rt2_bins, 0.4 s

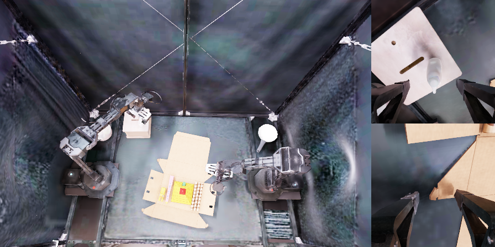R 51 -181 19, 3 14 -99, 19 97 14, 47. L 310 256 168, -1 1 -100, -54 -84 -1, 68. Camera -224 7 1250, 43 -1 -90, 1 -100 2

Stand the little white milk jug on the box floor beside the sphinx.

0 128 129 129 128 128 128 248 131 126 113 127 125 129 156
